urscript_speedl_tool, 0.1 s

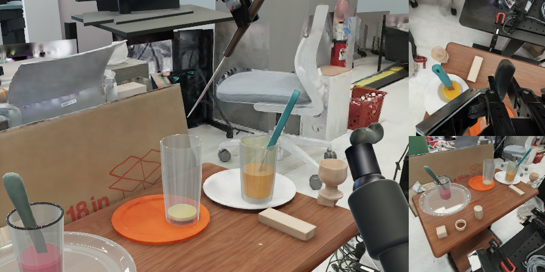R 55 105 752, 43 89 -18, -42 2 -91, 20. Camera 434, 0 35 94, 100 0 0

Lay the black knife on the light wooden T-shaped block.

speedl(in_tool([0.045, 0.033, 0.062, -0.28, -0.31, 0.56]), a=5)
rq_move(255)
